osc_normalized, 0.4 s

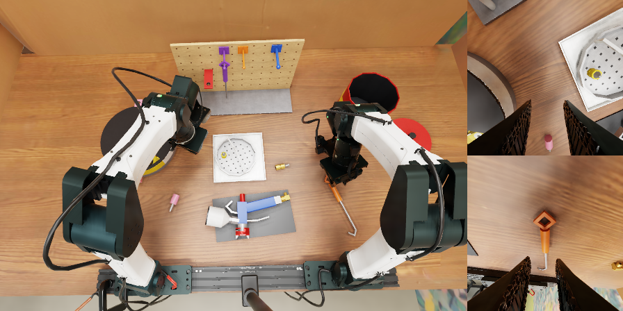R 243 -264 64, -34 -13 -93, 35 -94 0, 31. L 362 145 84, 8 -7 -99, -43 -90 3, 40. Camera 68 26 801, 34 0 -94, -3 -100 -1

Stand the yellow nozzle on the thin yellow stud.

[0.000, 0.000, 0.000, 0.000, 0.000, 0.000, 0.35, -0.043, -0.209, -0.051, -0.013, -0.042, -0.411, 0.20]
